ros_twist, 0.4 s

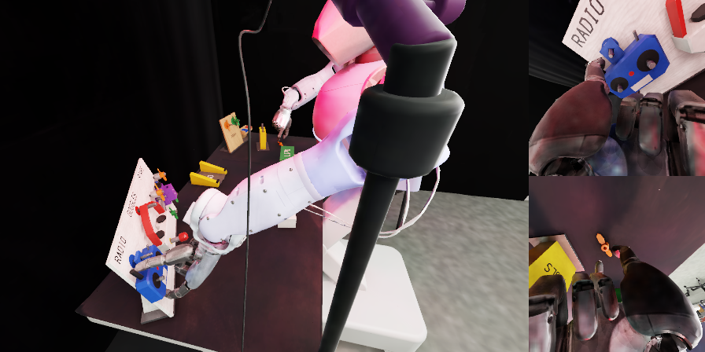R 320 -415 44, 14 -10 -98, -60 -80 0, 34, tips -53 -67 200, -49 -109 200, -28 -75 101, -8 -76 93, 11 -84 84. L 516 553 140, 97 10 -23, -22 -11 -97, 85, tips -60 48 197, -60 148 196, -28 79 96, -7 80 91, 13 87 82. Camera 236 816 597, 12 -82 -55, -99 -15 0

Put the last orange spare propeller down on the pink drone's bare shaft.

right_twist: {linear: {x: 0.003, y: 0.001, z: -0.030}, angular: {x: 0.00, y: 0.00, z: 0.00}}
right_gripper: {position: 0.036}
right_thumb: {thumb_x: 0.000, thumb_y: 0.000, thumb_z: 0.000}
right_index: {index_x: 0.000, index_y: 0.000, index_z: 0.000}
right_middle: {middle_x: 0.000, middle_y: 0.000, middle_z: 0.000}
right_ring: {ring_x: 0.000, ring_y: 0.000, ring_z: 0.000}
right_little: {little_x: 0.000, little_y: 0.000, little_z: 0.000}
left_twist: {linear: {x: 0.002, y: 0.000, z: 0.001}, angular: {x: 0.00, y: 0.00, z: 0.00}}
left_gripper: {position: 0.088}
left_thumb: {thumb_x: 0.000, thumb_y: 0.000, thumb_z: 0.000}
left_index: {index_x: 0.000, index_y: 0.000, index_z: 0.000}
left_middle: {middle_x: 0.000, middle_y: 0.000, middle_z: 0.000}
left_ring: {ring_x: 0.000, ring_y: 0.000, ring_z: 0.000}
left_little: {little_x: 0.000, little_y: 0.000, little_z: 0.000}
